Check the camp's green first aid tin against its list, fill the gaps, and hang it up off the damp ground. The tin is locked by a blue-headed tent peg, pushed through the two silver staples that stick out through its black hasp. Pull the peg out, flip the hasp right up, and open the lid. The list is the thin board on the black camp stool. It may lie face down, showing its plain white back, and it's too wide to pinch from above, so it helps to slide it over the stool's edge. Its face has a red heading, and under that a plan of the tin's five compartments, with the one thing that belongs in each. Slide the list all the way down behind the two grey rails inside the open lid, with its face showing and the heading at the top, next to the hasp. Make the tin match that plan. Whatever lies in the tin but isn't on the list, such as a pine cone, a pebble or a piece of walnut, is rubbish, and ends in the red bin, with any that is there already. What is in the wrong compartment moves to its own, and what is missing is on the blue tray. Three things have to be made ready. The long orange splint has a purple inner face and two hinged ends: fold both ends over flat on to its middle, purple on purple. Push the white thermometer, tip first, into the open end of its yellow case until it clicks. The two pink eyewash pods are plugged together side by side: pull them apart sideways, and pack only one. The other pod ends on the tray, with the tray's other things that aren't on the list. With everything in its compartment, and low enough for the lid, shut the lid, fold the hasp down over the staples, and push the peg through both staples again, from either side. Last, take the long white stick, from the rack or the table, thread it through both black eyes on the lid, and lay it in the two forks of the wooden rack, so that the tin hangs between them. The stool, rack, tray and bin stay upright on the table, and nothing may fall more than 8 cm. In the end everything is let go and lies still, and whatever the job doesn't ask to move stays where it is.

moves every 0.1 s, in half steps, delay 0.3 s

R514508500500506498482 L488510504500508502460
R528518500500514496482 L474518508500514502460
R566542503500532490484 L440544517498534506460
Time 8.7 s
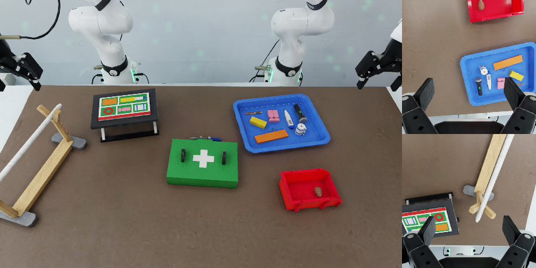C553 R387623375500600506400500498087e397573488 L616626379496600500400496505087e608572498

R600564503498546486500 L410566525496550510460
R632584506500562480500 L380586536494566514475
R650594512500570478500 L361598548492576516483
R658596520502576476500 L353600558488580516500
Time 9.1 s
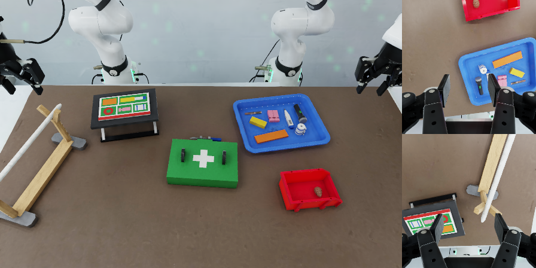C553 R391626375502600506400502507069e398573488 L612629380495600501401495515048e607572498

R660594526504578476500 L353602562486582518500
R658592530506578474500 L355600564484582518500
R656590532508578474500 L357600564484582518500
R654590530512578474500 L359598562482582518500
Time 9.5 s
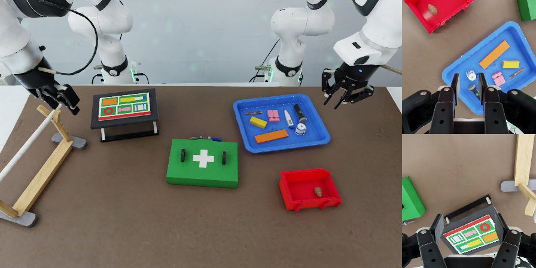C553 R413641373513599505409510541069e400573488 L592644383489599503415489551027e606572501

R652588528514578472500 L357598558480582518500
R652588526516578472500 L357598556478582518500
R650590520520576472500 L359598554478580518500
R650594516524576472500 L367594548478576518500
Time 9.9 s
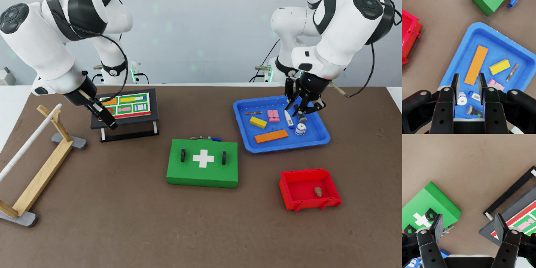C553 R437656375527596503434516573069e402572489 L569660390481598503445487583027e604572504

R652598510526574472500 L375590540480570516500
R644594504526568474500 L404572529484554514500
R634590502526564476500 L428554519488540510500
R604568497522550480500 L460528507492524508500
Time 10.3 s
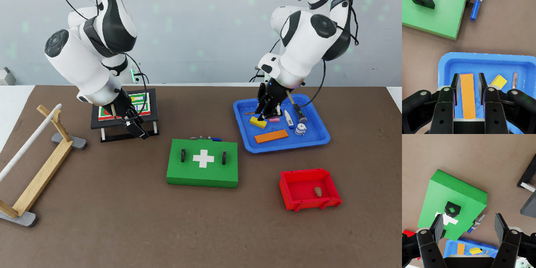C553 R460670378540591500468514594069e405573488 L548675398474597503485493599027e603572504

R576548497518538484500 L480510502494512506500
R542522495510524490500 L490500498494504504500
R522502492504516492500 L492496500496502504500
R512490492500510494500 L492496500
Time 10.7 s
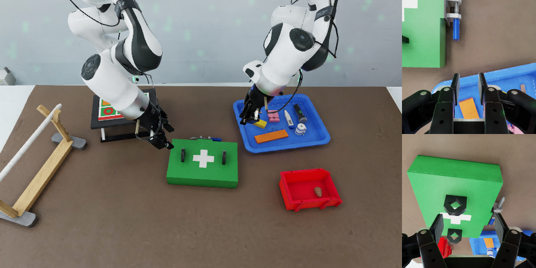C553 R479684379550587498498503600069e409575481 L538684402471596504505498600027e601572500

R512488492500508494500 L492496502
R510488494500506496500 L494496502
R510488496500504496500 L496498502
R510490496
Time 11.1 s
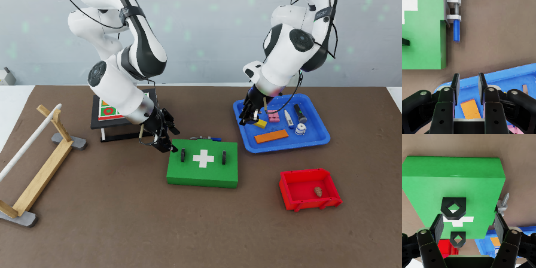C553 R482687379551586498504500600069e410577479 L537684401470595503507499600027e600572499

R506492498 L504498504
R502496498 L504498502
L504498502
L502496502
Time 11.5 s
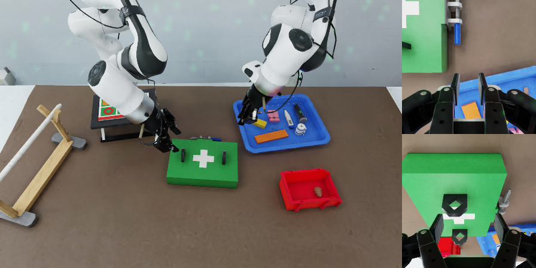C553 R483686379552585497506500600069e410577479 L536684401469595503507500600027e600572499

L500496504
L500496504
L500498502
hold
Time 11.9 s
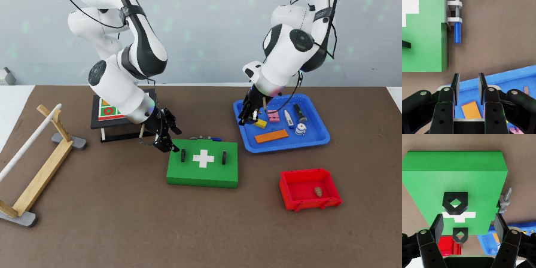C553 R483685378553585497506500600069e410577479 L537684401469595503507500600027e601572499

hold
hold
hold
R500508502 L492506500494498494500
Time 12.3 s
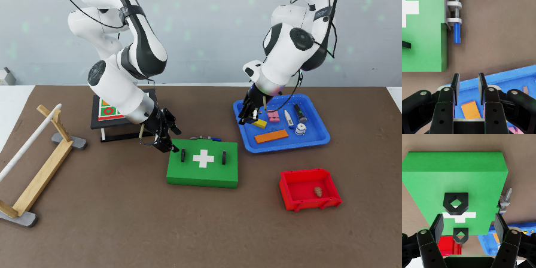C553 R483685378553585497506500600069e410577479 L537683401469595502507500600027e601572500

R500516504 L482512500488498490500
R500536504 L466522502478494480500
R498558506 L454530503470492470500
R498570504 L448532505468490466500
R498576502 L446532503468492468500
R498566500 L452532497472492472500
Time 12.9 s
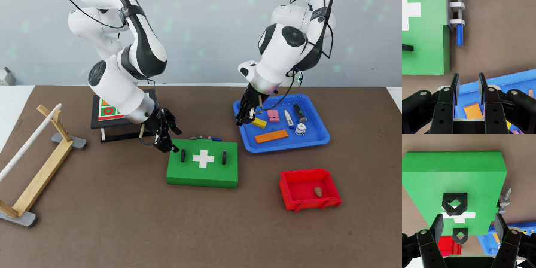C553 R483686379553585497507499600069e411577478 L534685401474596496506506600027e600572500

R498552498 L456534491474492476500
R498540498 L458536485476492476500
R500534498 L458538483476492478500
R500532498 L454538479476492478500
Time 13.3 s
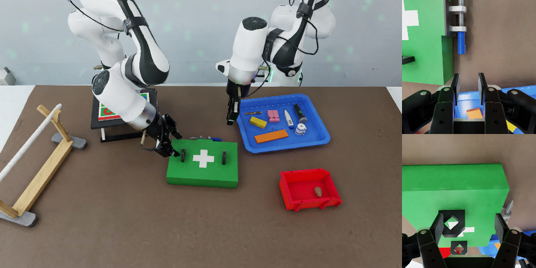C553 R483695379553585497508498600069e412578475 L526688403490597479506522597027e597572501

R500532500 L450534475476492478500
R500532500 L456538469482492482500
R498528500 L464542464486492484500
R498526500 L477548456492492490500
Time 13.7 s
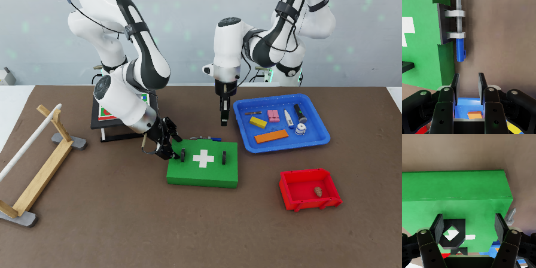C553 R483698379553585497508498600069e412579473 L522693405502594466507534594027e594573498

R498526500 L487548452496494492500
R498526500 L493540456498494496500
R498526500 L495534456496494496500
R498526500 L497528456496494498500
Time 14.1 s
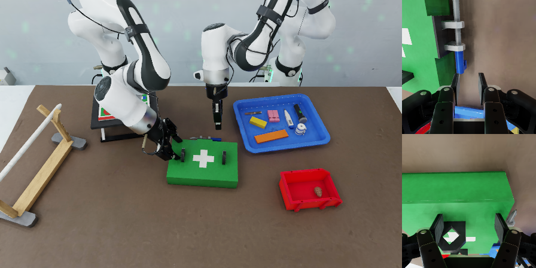C553 R483699379553585497508499600069e413580473 L518698404508591460508540591027e591575491

R498524502 L495524460496494498500
R498524502 L493522460496496498500
R498524502 L493522460496496498500
R498524502 L493524460496496500500
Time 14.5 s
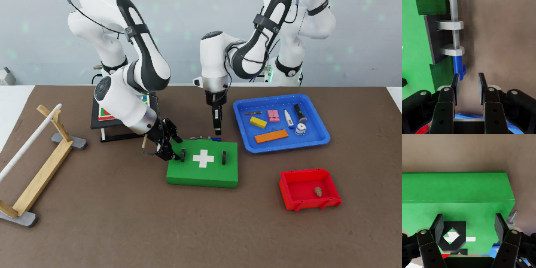C553 R483699379553585497507499600069e413580473 L518703402510591460508539592027e589577487

R498524502 L492522462496496500500
R498524502 L490522462496496500500
R498524502 L490518466496496500500
R498524502 L490516468496496500500
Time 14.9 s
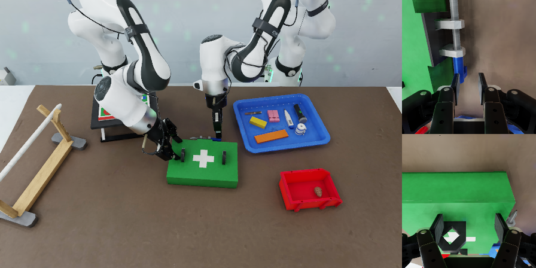C553 R483699379553585497507499600069e413580473 L519705400511591461509539592027e588578484

R498524502 L490516470
R498524502 L490516472
R498524502 L490516472
R498524502 L490516472
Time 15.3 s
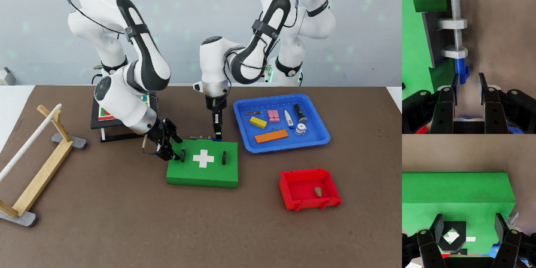C553 R483699379553585497507500600069e413580473 L519705399511591460509539592027e588578483

R498524502 L492516476
R498524502 L494512482
R498524502 L498504488
R498524502 L500494494
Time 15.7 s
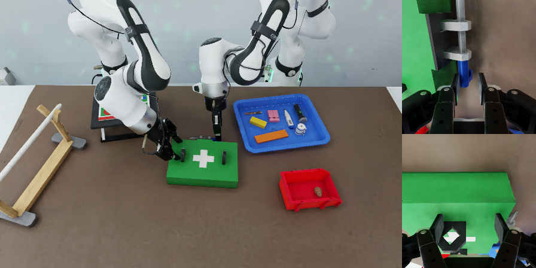C553 R483699379553585497507500600069e413580473 L518706398511591459508540591027e587579482

R498524502 L504490500
R498524502 L506488502
R498524502 L508490506
R498524502 L506490506
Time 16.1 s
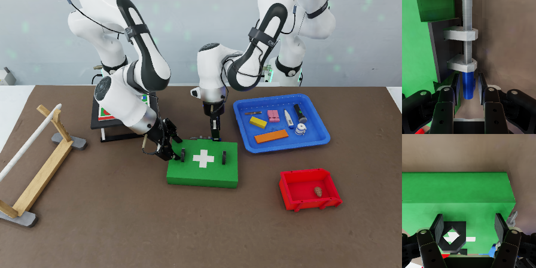C553 R483699379553585497507500600069e413580473 L517709395511591460507540592027e586581478

R498524502 L506490506
R498524502 L506492506
R498524502 L506494506
R498524502 L506498506
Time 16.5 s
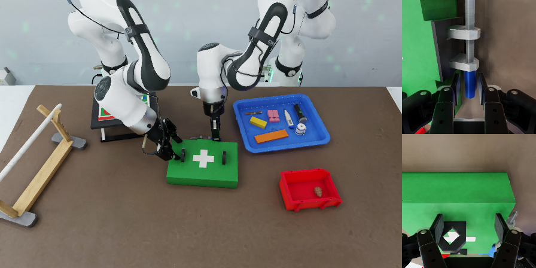C553 R483699379553585497507500600069e413580473 L517708395511591459507540591027e586581478

R498524502 L506502508
R498524502 L506504506
R498524502 L504504504
R498524502
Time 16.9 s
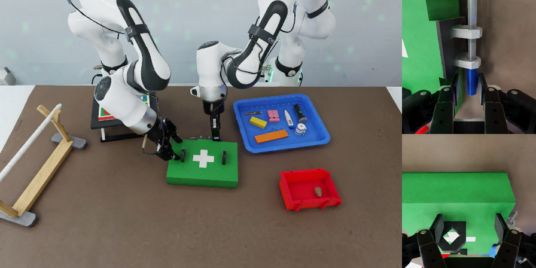C553 R483699379553585497507500600069e413580473 L517707395512590459507541591027e586580479

R498524502
R498524502
R498524502
R498526502 L496500500500500502473
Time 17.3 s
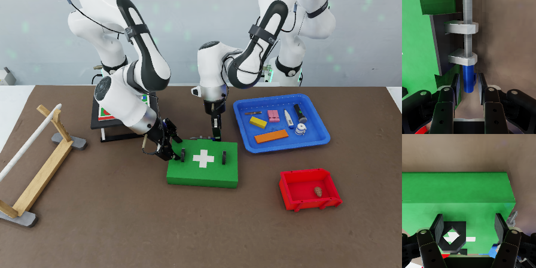C553 R483699379553585497507500600069e413580473 L518707396512590459507540591027e587580480

R498528502 L496500500500500502473
R498534502 L500500500500500502474
R498540502 L504500500500500502487
R498546502 L512500500500500502487
R496550502 L522500498500500502487
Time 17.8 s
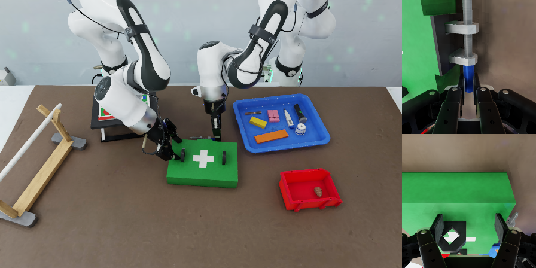C553 R483699379553584496507500600069e413580473 L518707396512590459507540591013e587580480

R496552504 L532498498
R496554504 L538498496
R496556504 L540498497
R496556504 L540498497
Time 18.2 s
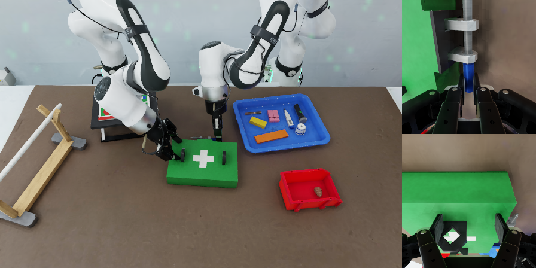C553 R483699379554584496507500600069e413580473 L519707396511591459506540591013e587580480

R496554504 L538496496
R496554504 L536496496
R496556504 L534492494498506494490
R496556504 L532490494498506490490
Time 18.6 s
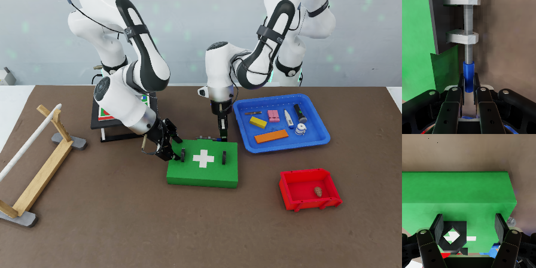C553 R483699379554584496507500600069e413580473 L524708395511591459504540591013e589578482

R496554504 L530482494498506482490
R496554504 L532476494498506472490
R496556504 L532468494498506464490
R496554504 L524460494499506460490
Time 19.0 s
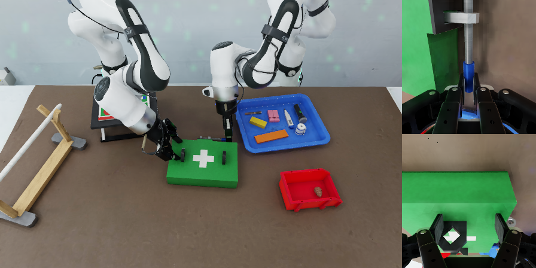C553 R483699379554584496507500600069e413580473 L529707395513590459504541591013e590578483

R496556504 L522460494498506464490
R496556504 L520464492498506470490
R496554504 L516472492500506476490
R496554504 L518476490500506482490
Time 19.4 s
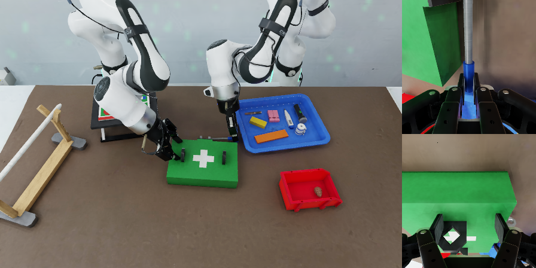C553 R483699379554584496507500600069e413580473 L535704395525587458510540591013e590577485

R496556504 L516480488500506488490
R496556504 L516482488500506490490
R496556504 L518484490500504492490
R496554504 L518486490502504492490
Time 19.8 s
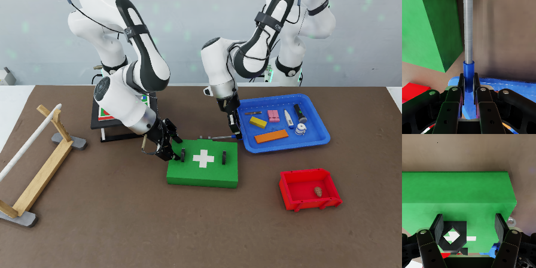C553 R483699379554584496507500600069e413580473 L538701395533584458514540591013e590577487

R496554504 L520488492502504492490
R496556504 L522490494502504494490
R496556504 L520492496502504494490
R496556504 L516492496502506494490
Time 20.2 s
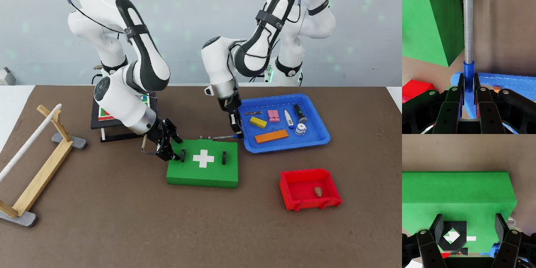C553 R483699379554584496507500600069e413580473 L539699395534584457515540590013e590576487

R496556504 L512494498502506494490
R496556504 L508494498502506496490
R496554504 L506494498502506496490
R496556504 L506494496502506496490
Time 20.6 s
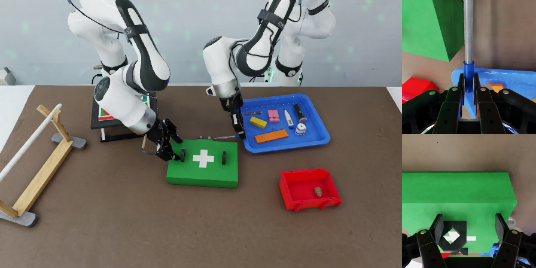C553 R483699379554584496507500600069e413580473 L541699394535583457515540590013e591576488

R496556504 L506496496
R496554504 L504498498
R496556504
R496556504
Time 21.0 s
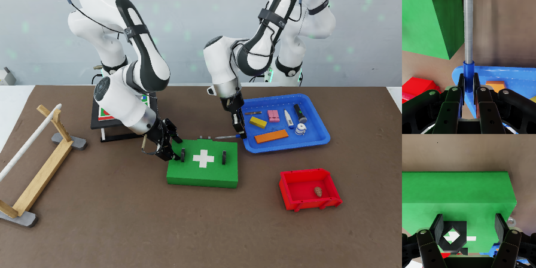C553 R483699379554584496507500600069e413580473 L541698394535583457517539590013e591576488

R496556504 L496500502
R496554504 L496500502
R496556504 L496500502
R496556504
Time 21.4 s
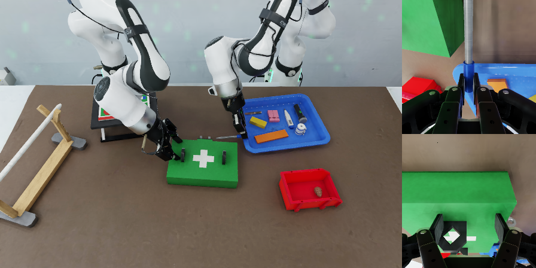C553 R483699379554584496507500600069e413580473 L542698394535583457518539590013e591576489

R496556504
R496554504
R496554504
R496544504 L494498506500490506490
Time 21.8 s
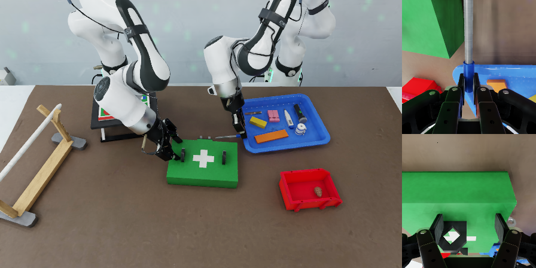C553 R483699379554584496507500600069e413580473 L542698394535583457519539590013e591576489

R496532504 L490496514500482512490
R498502502502500504500 L476490532502460526490
R498472502 L461484548504442538490
R498444502500500502500 L449480563505424548490
R500414502 L439478571505410552490
R498408504 L435482575507402550490
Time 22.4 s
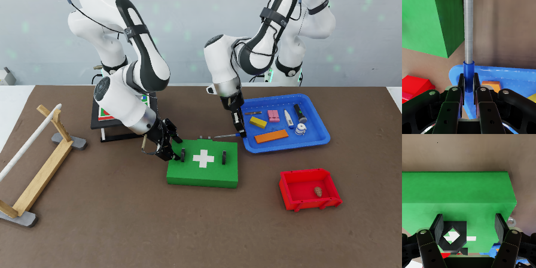C553 R483699379554584496507500600069e412579473 L540698396534586461507539592013e591575490

R494412510 L433488579511398546490
R492436512 L433496581515394540490
R486460512 L433498581520394536490
R484478510 L431502579524392532490
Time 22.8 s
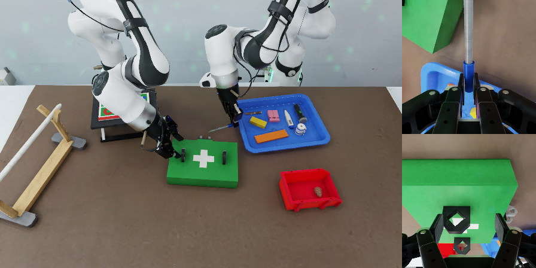C553 R485692377555583495507502600069e412578475 L532695407523594477458531585013e593574494

R484486510504498504500 L431504579528392528490
R484486510504498504500 L433514575532390522490
R486486508 L433524573536390518490
R490484506 L435538567538394512490
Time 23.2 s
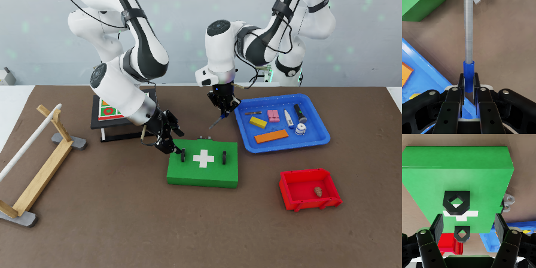C553 R485687378556583494507502600069e411577478 L524695419511599495416512552013e593574496

R496488504 L435554563542398509490
R500494504 L443564553540414505490
L451568543536430502490
R502506502 L460562527524452502490
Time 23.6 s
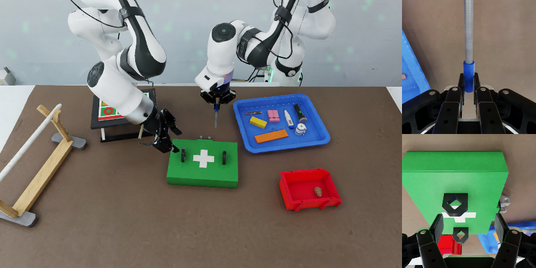C553 R483686378555584496507500600069e410576479 L516697430498599512400498501013e592574495

R502508502 L466552514516470502490
R502506502 L472540506510482502490
R502506500 L474530504506488502490
L476520502504490502490
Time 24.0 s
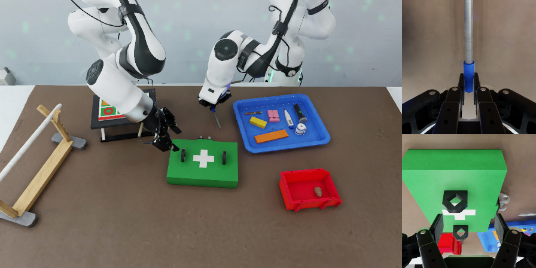C553 R483685379555584496506501600069e410576480 L512705436492596525405500470013e589576490

L476514502504492504490
R500502496 L476510502504492504490
R500502496 L478510502504492502490
R500502496 L478510504504492502490
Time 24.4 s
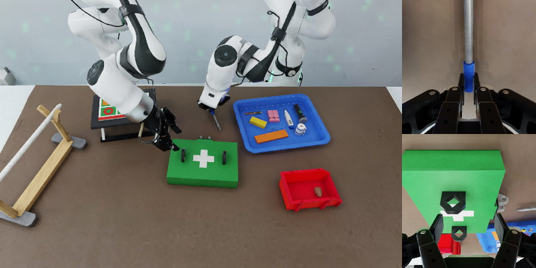C553 R483685379555584497506500600069e410576480 L512708436491596526406500467013e588577487

L478510504504492502490
L480510502504494504490
L484508500
L490504498
L494502496
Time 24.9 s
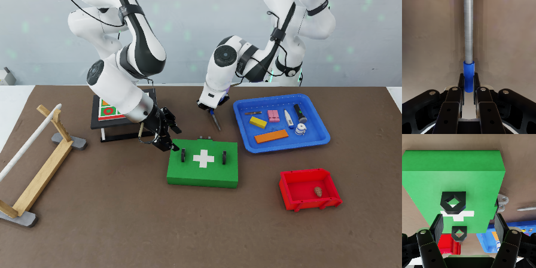C553 R483685379555584496506500600069e410576480 L511709437490596526406500465013e588577487

L496502496
L496502496
L498502498
hold
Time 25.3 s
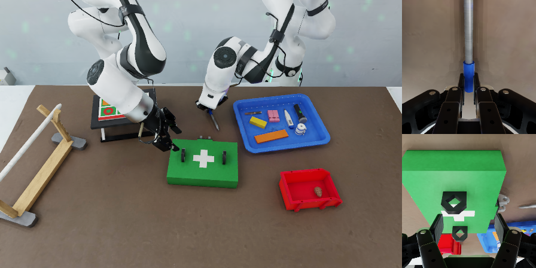C553 R483685379554584496506501600069e410576480 L509709437489596527407499464013e588577486

hold
hold
hold
hold
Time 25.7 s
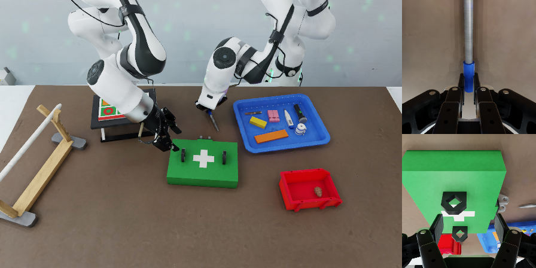C553 R483685379554584496506501600069e410576480 L509709437488596527407499464013e587577486

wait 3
R506502502492494504505 L502502500500500498521
R510504506486490506505 L502502500500500498521
R520512518466474518505 L504494496500500498521
R524520530452460527500 L504482494500500498510
